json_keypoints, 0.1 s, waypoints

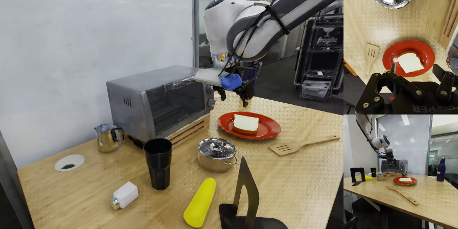R 627 -98 156, -4 -38 -92, 100 -8 -1, 88. Camera 312 519 411, 66 -63 -41, -70 -72 -3
{"arm": {"points": [631.5, -51.9, 266.7, 573.5, -93.5, 156.3, 681.0, -102.2, 155.7]}}

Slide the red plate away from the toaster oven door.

{"arm": {"points": [626.8, -67.0, 211.2, 571.7, -81.5, 92.6, 679.5, -86.2, 92.2]}}
